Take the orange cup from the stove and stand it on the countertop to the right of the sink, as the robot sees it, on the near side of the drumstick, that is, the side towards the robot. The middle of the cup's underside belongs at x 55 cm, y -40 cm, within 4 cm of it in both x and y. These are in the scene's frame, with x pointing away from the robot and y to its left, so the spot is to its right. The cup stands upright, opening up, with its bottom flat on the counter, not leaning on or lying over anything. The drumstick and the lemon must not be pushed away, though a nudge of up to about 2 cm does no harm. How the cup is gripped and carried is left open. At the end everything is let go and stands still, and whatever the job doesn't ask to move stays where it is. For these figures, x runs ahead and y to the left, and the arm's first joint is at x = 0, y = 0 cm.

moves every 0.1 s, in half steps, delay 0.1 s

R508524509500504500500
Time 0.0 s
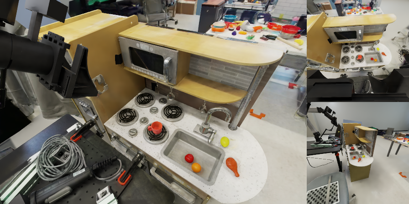C545 R457557323550564559577500436075

R516546518500506500500
R520580523498508503500
R518616519489512507500
R516628518487512510500
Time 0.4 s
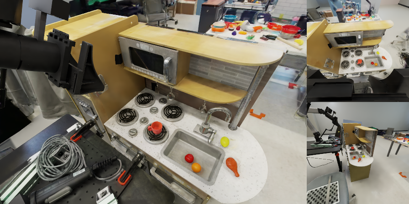C545 R460556327553557563576500435075

R516626518487514510500
R518620517488514508500
R516618515488514508500
R514622514488514508500
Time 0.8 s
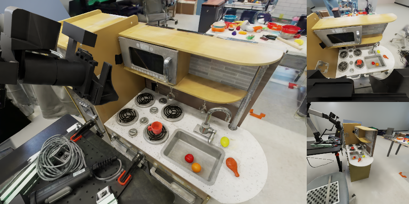C545 R466571334557557559572501430075

R514622514488516508500
R511622512488514508500
R511624509488514508500
R512624507488514508500
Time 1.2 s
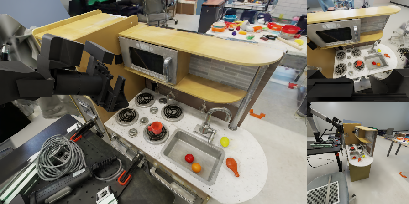C545 R471584339560557556568501426075

R511622509487514507500
R509624507487514507500
R509622507489514507500
R509620505489516507500
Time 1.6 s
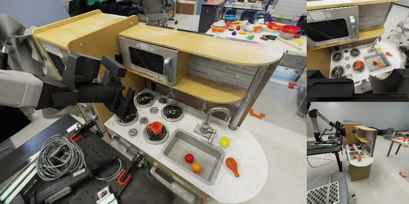C545 R476597345564556553563501423075

R509620505488516508500
R510616510489514507500
R515606517492514504500
R520592523496514502500
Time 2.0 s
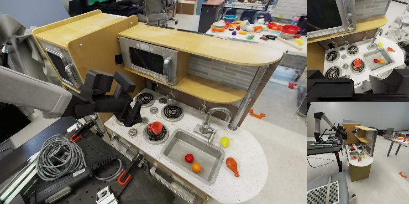C545 R479614347566559547558500419075

R521590525497514500500
R519586521497514500500
R510572510493510502500
R505564507493508502500
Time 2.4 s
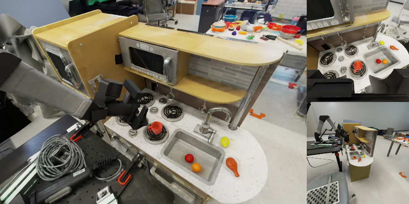C545 R483625352569558543553500415075

R505554509496506502500
R505556509496506502500
R499556504495506503500
R497554500495504503500
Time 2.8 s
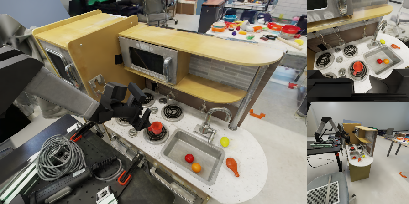C545 R486631355570558542551500414075

R497546500496504502500
R497544500
R496544499494504501500
R496544499493502502500
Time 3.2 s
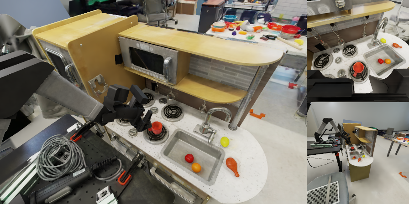C545 R487634356571558541550501413075

R494544498493502502500
R492538497495502503500
R491534493495502503500
R489532491495502503500
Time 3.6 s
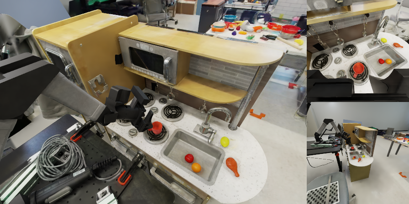C545 R488636357571558541549500413075

R489532491493502502500
R489532491493502502500
R489532491493502502500
R491526493
R494516495
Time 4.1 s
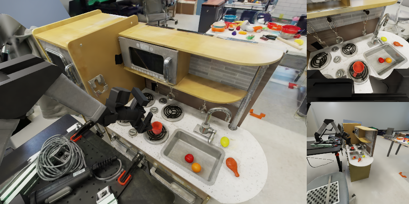C545 R487638356571559539549499413075

R498504499
hold
hold
R514514501
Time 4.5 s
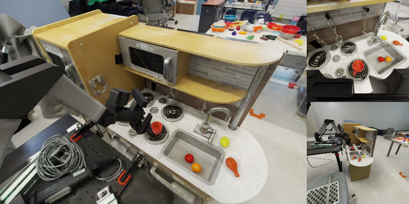C545 R487639356571559538548498413075

R530526504501500498500
R544542512
R546548513501498498500
R542536508
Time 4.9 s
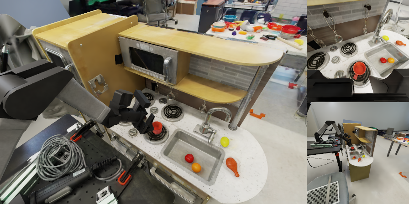C545 R490644359572558539548499412075

R537528504
R534522509
R531520512501494498500
R525520507
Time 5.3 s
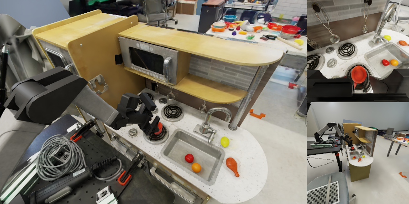C545 R495649361573557538547499412075

R522520502
R518514499
R518512499
R518512499
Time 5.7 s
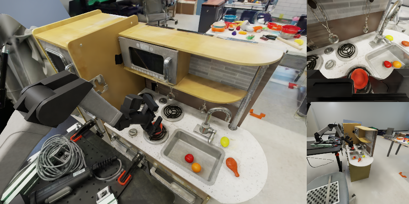C545 R497652363573556539548499412075

R518516499
R518518497
R513516493
R507512491
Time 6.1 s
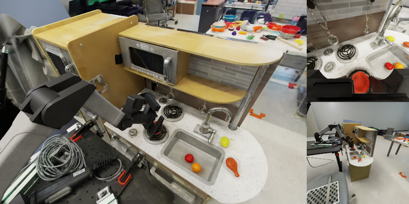C545 R499653364573555540548500412075

R506508489
R505508491
R505506491
R505506491
R506506492
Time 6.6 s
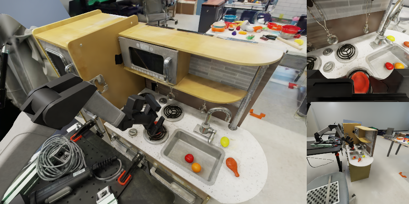C545 R500653364573556540548499412075

R504504495
R501502498500500500460
R497502500500500500460
R497502500500500500464
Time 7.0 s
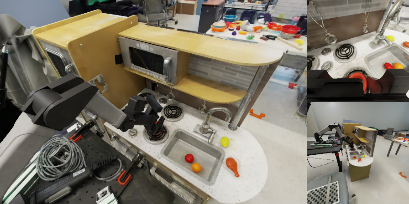C545 R501654363572557540549499413055

R497502500500500500472
R498502499500500500472
R497502500500500500472
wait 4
R508470509505500497490
R517440521509500492490
R524424509508502493490
R531408497508502493490
R549402477507504495490
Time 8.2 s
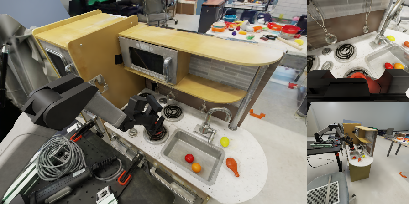C545 R501653363572557540549499413051

R566398458508506493490
R576408446505508494490
R554428458504506495490
R548438462502504497490
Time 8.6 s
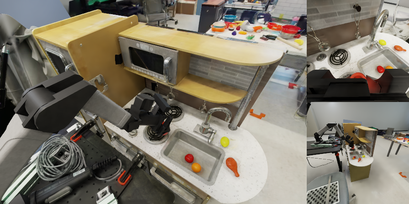C545 R510646355574556537545499411051

R549442457502504497490
R557438454502504497490
R553434466505502494490
R561432462506504492490
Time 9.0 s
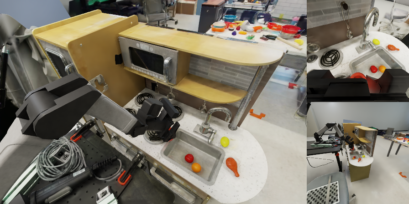C545 R516647347573559533542499409051

R566428463506504492490
R574428459506504492490
R566424476507504491490
R574424475507504488490
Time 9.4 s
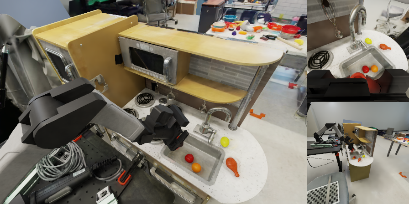C545 R521648338573562530539498408051

R573432469506504489490
R577438461505504491490
R563446469505504491490
R564458461503504492490
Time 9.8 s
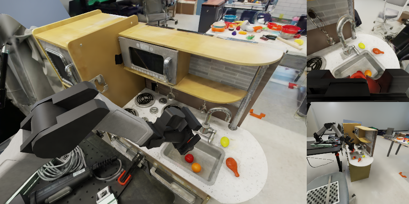C545 R531644332575560528536499407051

R561470459502504497490
R567476454502504497490
R552486460
R550496453500504500490
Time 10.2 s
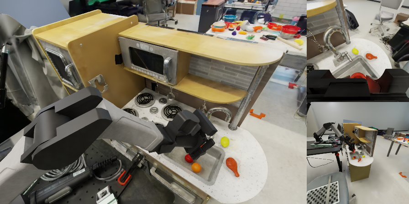C545 R543639323578557526532500405051

R551500451499504502490
R561496449500504500490
R550490460
R553490456501504496490
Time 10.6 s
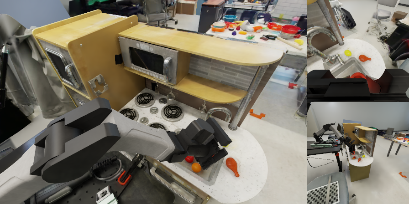C545 R549642317577559523529500404051

R556496455500504497490
R564504451500504497490
R548502459
R549510455498504499490
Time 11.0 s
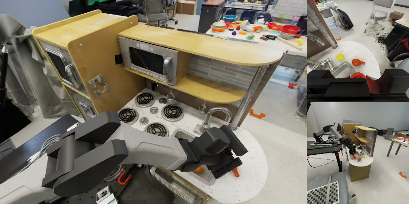C545 R559643308579558521526500403051

R552516457500504500490
R547512466
R538524469
R530528475
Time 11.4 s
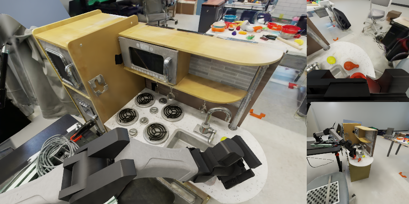C545 R566647301579559519523500403051

R524526483500500497490
R513526490
R511520493
R512514494
